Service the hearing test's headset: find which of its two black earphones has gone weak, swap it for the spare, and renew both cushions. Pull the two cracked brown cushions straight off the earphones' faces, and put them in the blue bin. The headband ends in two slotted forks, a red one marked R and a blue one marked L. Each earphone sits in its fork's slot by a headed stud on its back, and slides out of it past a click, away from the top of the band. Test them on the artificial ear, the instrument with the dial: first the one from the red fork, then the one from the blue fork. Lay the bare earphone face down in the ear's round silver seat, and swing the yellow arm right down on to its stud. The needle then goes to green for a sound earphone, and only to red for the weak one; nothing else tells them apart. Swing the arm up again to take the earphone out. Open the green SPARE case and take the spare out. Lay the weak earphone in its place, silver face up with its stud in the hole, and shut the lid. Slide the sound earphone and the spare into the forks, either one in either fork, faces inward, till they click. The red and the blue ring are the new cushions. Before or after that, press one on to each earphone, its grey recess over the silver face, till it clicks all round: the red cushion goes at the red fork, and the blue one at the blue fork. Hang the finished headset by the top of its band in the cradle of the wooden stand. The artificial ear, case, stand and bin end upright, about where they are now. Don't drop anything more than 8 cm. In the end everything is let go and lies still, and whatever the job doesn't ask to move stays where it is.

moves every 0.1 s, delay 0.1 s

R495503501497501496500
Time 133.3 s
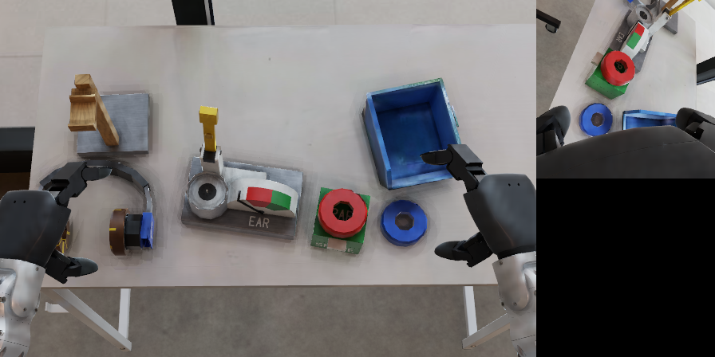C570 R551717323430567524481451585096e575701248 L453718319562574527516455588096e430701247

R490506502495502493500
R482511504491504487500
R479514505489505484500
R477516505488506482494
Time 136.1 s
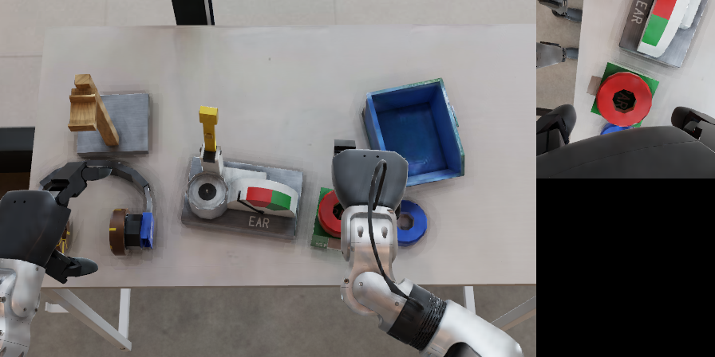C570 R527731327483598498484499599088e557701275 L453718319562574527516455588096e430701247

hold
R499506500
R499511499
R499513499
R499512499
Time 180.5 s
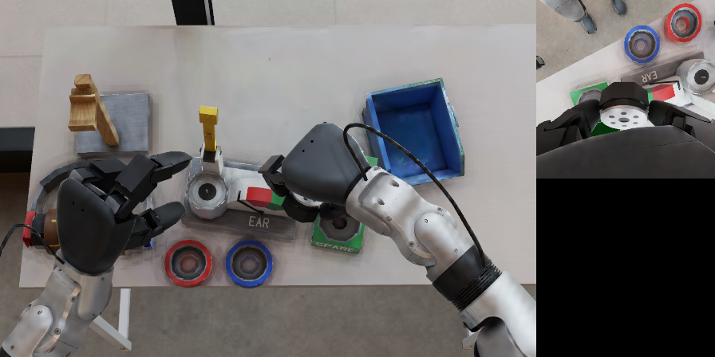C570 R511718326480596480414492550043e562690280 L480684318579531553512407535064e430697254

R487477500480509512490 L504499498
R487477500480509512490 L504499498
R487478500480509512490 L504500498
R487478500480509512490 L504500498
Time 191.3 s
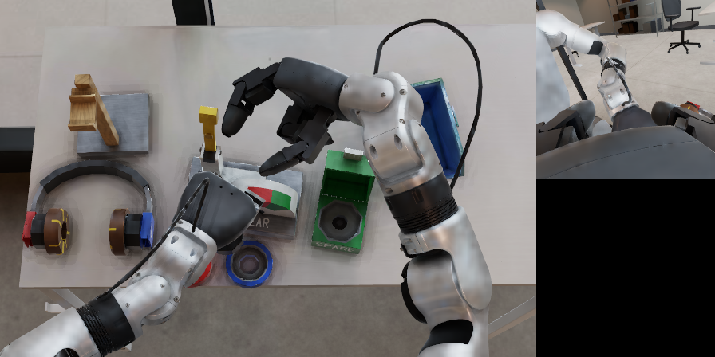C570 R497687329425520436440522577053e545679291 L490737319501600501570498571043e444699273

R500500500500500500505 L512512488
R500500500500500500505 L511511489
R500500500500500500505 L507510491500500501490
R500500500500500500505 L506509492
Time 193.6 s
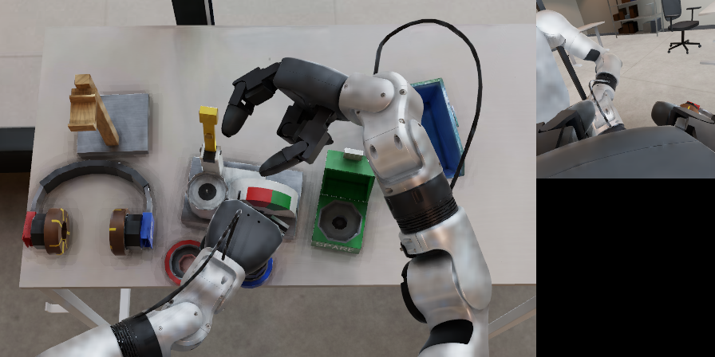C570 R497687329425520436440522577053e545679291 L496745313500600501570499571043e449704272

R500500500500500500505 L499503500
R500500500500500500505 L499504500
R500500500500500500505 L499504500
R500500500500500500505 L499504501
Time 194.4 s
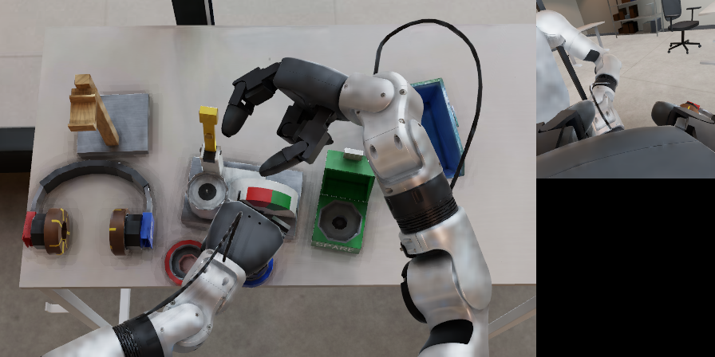C570 R497687329425520436440522577053e545679291 L497746314501600504570497571043e450705271

L496512496498499502490
L495512494496499503490
L494513492495499503490
L494514491494500503490
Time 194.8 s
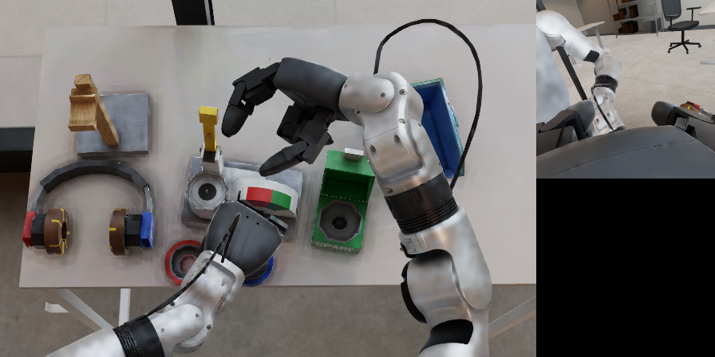C570 R497687329425520436440522577053e545679291 L496747314501600505570496572043e450705271

L494514491494500503490
L495513491495499503490
L494513492495499503490
L494513492495499503490
L494513491494499503490
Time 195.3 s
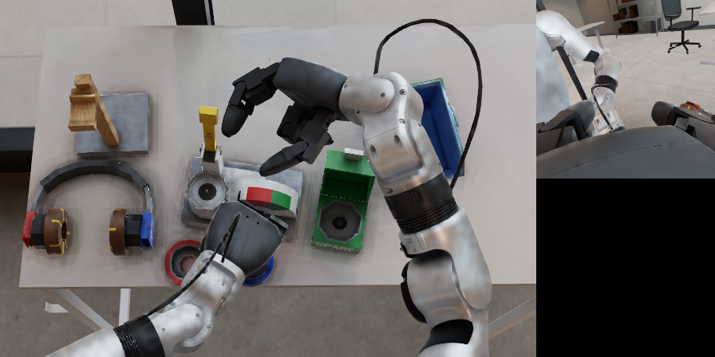C570 R497687329425520436440522577053e545679291 L496747315501600505570496572043e450705271

L494513491494499503490
L494513492495499503490
L494513492495499503490
L495509492495500503490
L495506493495500503490
L497501494496500502490
L499496495496500501490
L500491498
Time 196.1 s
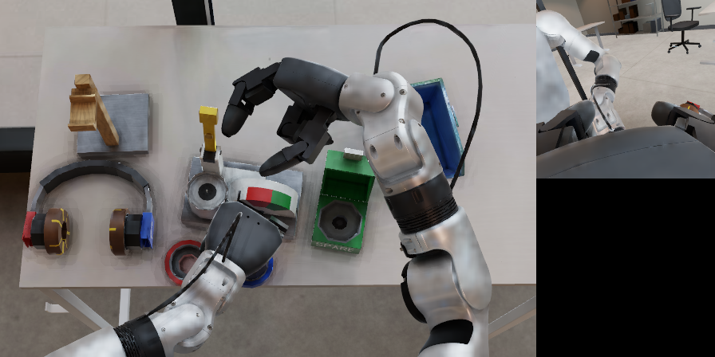C570 R497687329425520436440522577054e545679291 L496747313499600501570500571043e450704271

L502487502500500500490
L494483505
L485482505
L485485503
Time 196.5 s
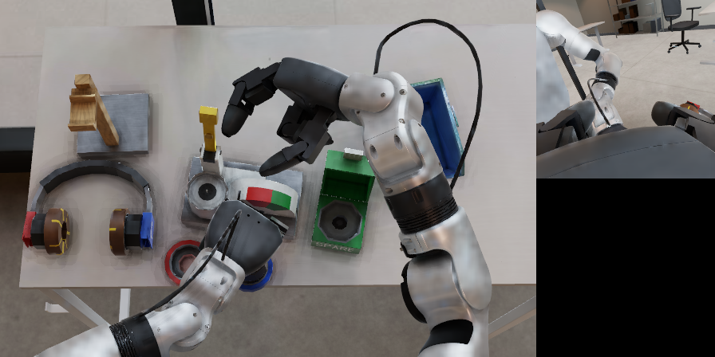C570 R497687329425520436440522577054e545679291 L494743314498600501570500571043e448703271

L492489501
L494493501
L492495501
L492495501
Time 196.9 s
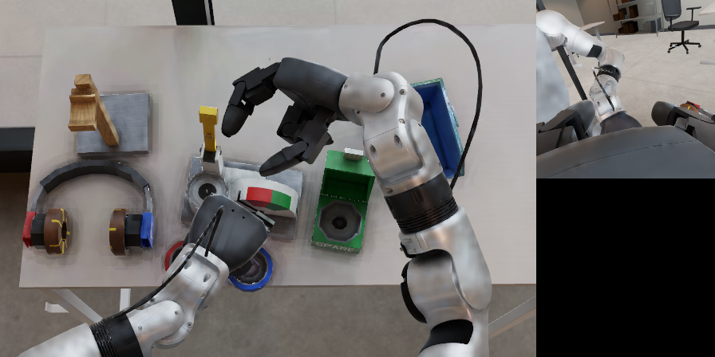C570 R497687329425520436440522577054e545679291 L491740314499600502570499571043e444701271

L493495501
L496497501
L498498501
L499499501
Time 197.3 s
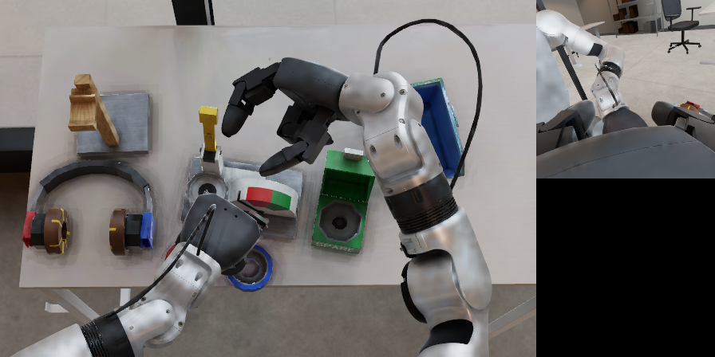C570 R497687329425520436440522577054e545679291 L490739314499600502571499571043e443701270

hold
hold
hold
hold
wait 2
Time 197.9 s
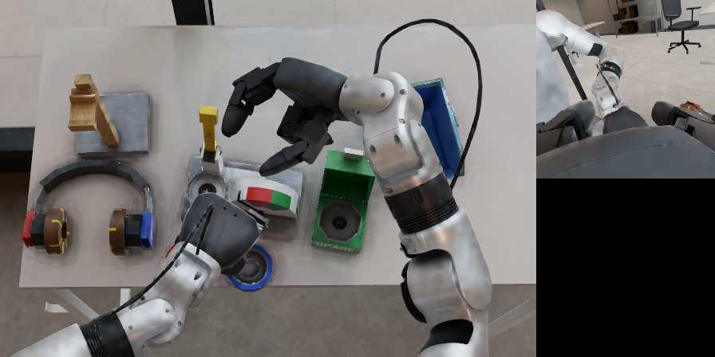C570 R497687329425520436440522577054e545679291 L489739314500600502570499571043e443701271

L504503499
L510505498
L512508497
L510509498
L508508499502500502490
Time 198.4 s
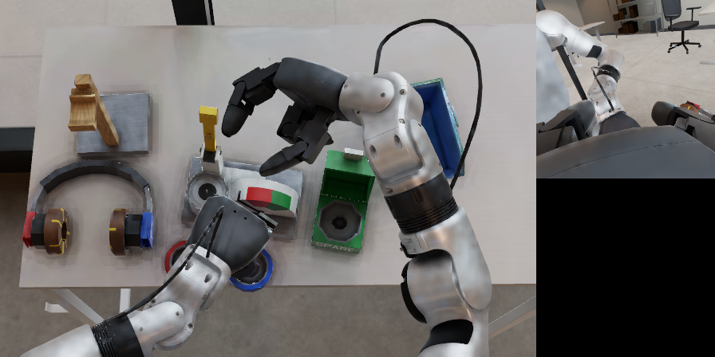C570 R497687329425520436440522577054e545679291 L494741313501600501570499571043e446702271

L507507499
L506506500
L505505500
L502507500
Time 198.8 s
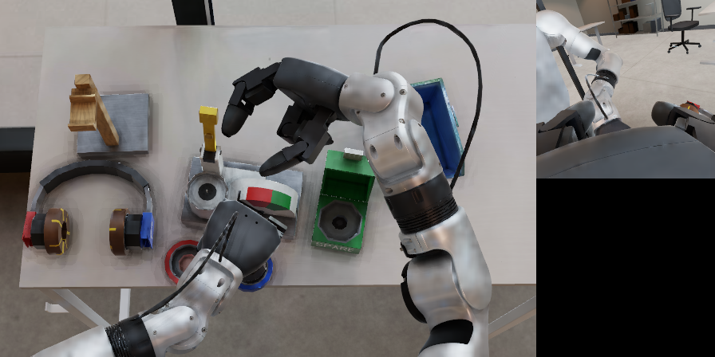C570 R497687329425520436440522577054e545679291 L496743312500600502570499571043e448704271

L501508500
L500507500
L501504500
L501502500
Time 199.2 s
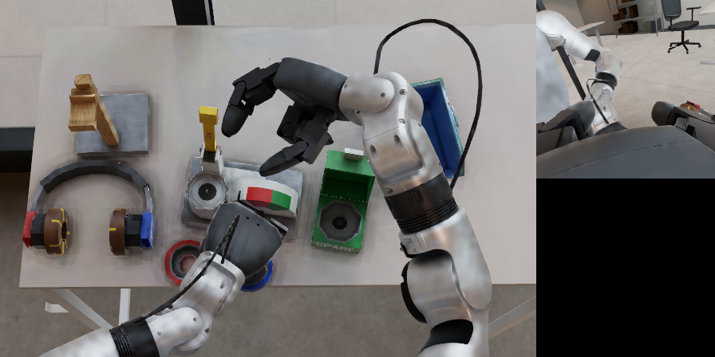C570 R497687329425520436440522577054e545679291 L496744312500600502570499572043e449704271

hold
hold
hold
hold
L500501500
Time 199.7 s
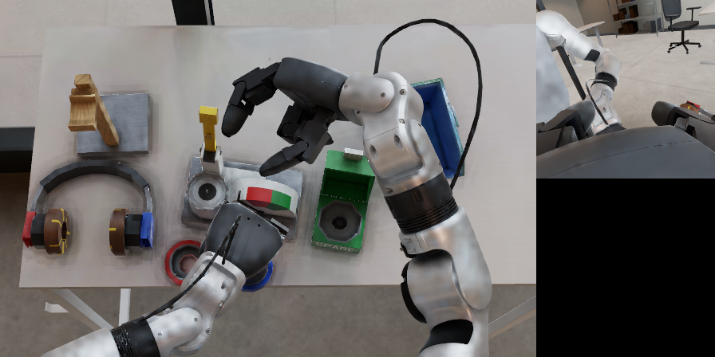C570 R497687329425520436440522577054e545679291 L496745312499600503570499571043e449704271

L500502500
L500503500
L500503499
L499503499
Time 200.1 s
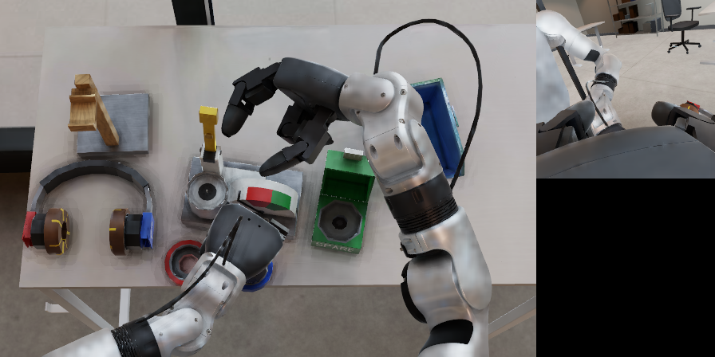C570 R497687329425520436440522577054e545679291 L496745312499600503570499571043e449705271

L499503499
L499503500
L499504500
L500504499
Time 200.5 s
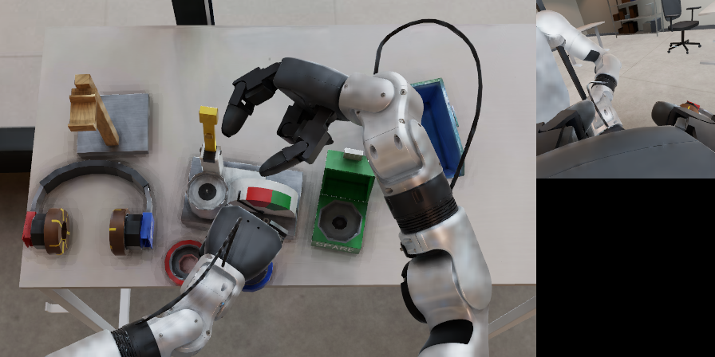C570 R497687329425520436440522577054e545679291 L496746312499600503570498571043e449705270

L500505499
L499507498
L498508497498500501490
L498509497
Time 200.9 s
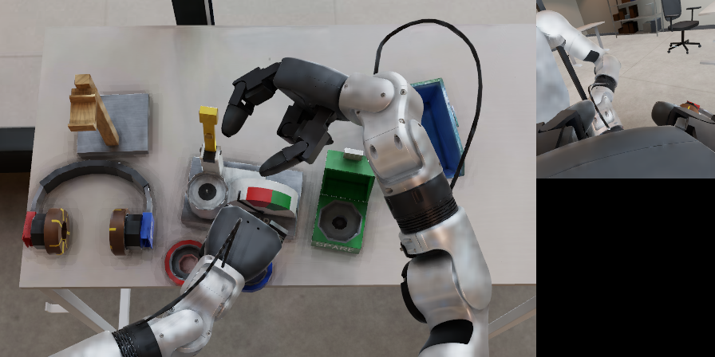C570 R497687329425520436440522577054e545679291 L496747313500600505570497571043e450705270

L496510495496499502490
L494512493495499502490
L494513491495499502490
L495513491495499502490
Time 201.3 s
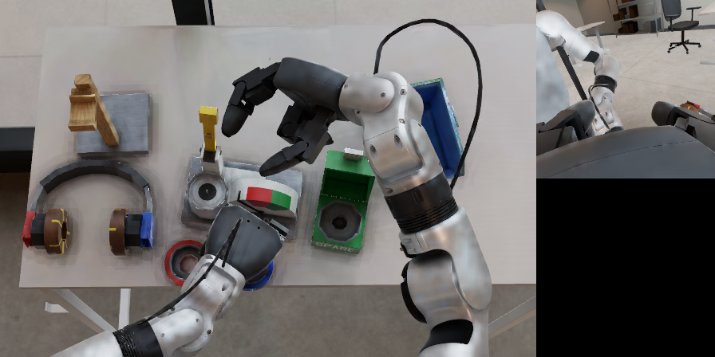C570 R497687329425520436440522577054e545679291 L496747313500600506570496571043e450705270

L495512491494499503490
L495512491494499503490
L494512491494499503490
L494512492494499503490
L494512492494499503490
L494512492494499503490
L495512491494499503490
L495509492495499503490
L495506493495499503490
L497500494495500502490
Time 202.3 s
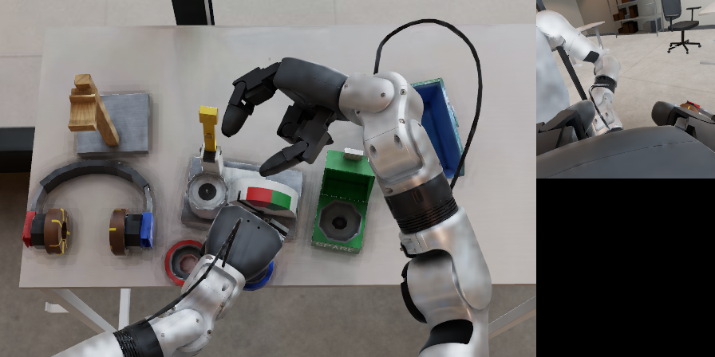C570 R497687329425520436440522577054e545679291 L496747313500600506570496571043e450705270

L498496496496500502490
L499491498
L501486502500500499490
L494482504
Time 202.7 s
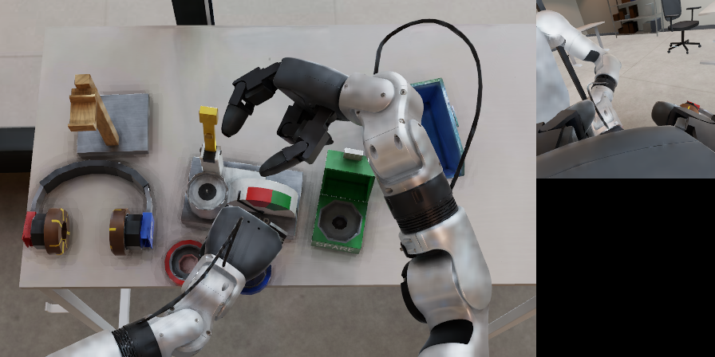C570 R497687329425520436440522577054e545679291 L495745312498600502570500571043e448704270

L486482504
L486485502
L492489500
L494493499
